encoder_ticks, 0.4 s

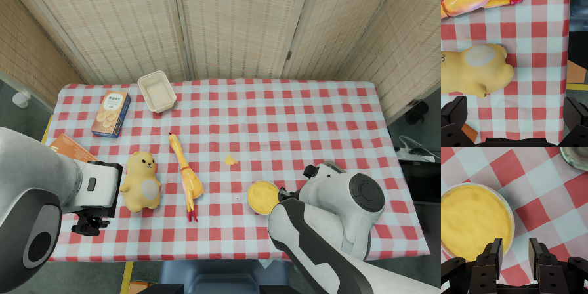R joints 3 -14 3 -166 25 156 -34, 363 -208 123, 8 17 -98, -46 -87 -19, 25. L joints 0 -41 0 -153 1 112 45, 332 252 319, 1 0 -100, -100 0 -1, 85. Camera 246 -14 864, 38 2 -92, 2 -100 -2
2078,1893,2077,164,2327,3819,1664,25,2043,1578,2052,312,2054,3324,2561,85

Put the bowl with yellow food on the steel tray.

2135,2034,2069,193,2466,3931,1565,25,2043,1578,2052,312,2054,3324,2561,85
